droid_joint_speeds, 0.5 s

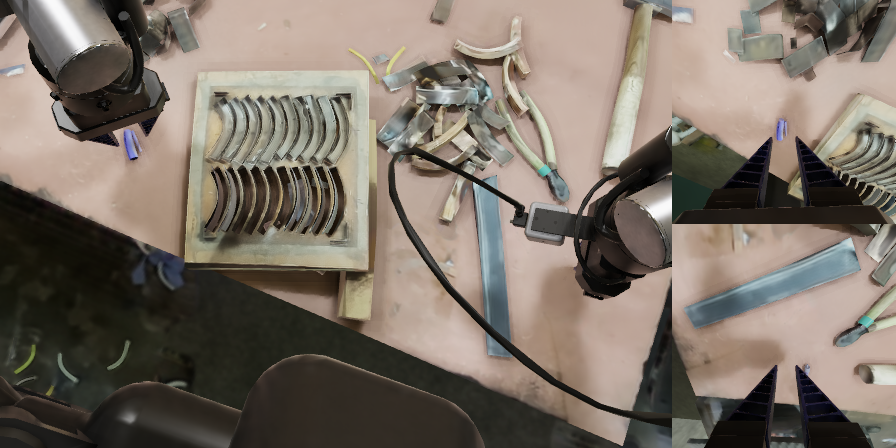R joints 76 -141 -90 -101 -103 82 -139, 388 -290 47, 0 -3 -100, 100 6 0, 28. L joints 80 130 90 -107 108 79 9, 342 302 40, 0 0 -100, 67 -75 0, 36. Camera 141 47 854, 22 -3 -98, 32 -94 10

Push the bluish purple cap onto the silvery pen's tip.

[-0.01, -0.16, 0.12, 0.36, 0.27, 0.09, -0.33, 0.74, 0.00, 0.00, 0.00, 0.00, 0.00, 0.00, 0.00, 0.65]
